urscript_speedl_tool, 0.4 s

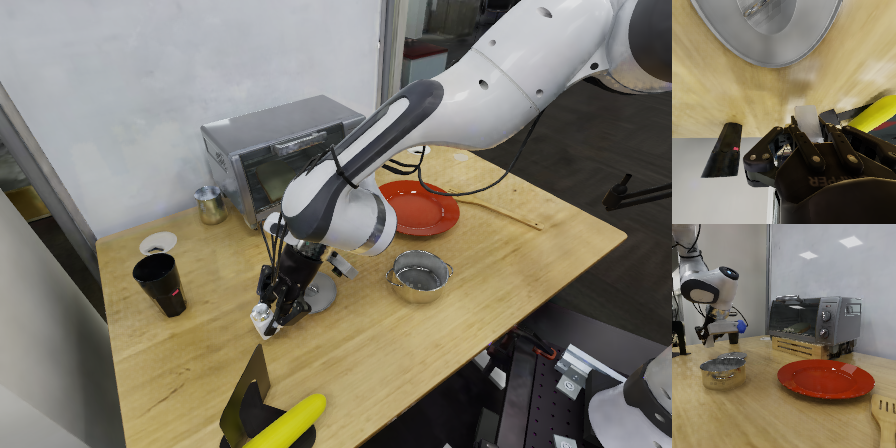R -133 559 363, -48 78 -40, 61 -2 -79, 36. Camera 615, 0 65 76, 100 0 0

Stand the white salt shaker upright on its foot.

speedl(in_tool([0.017, -0.002, 0.017, 0.00, -0.10, 0.00]), a=5)
rq_move(255)
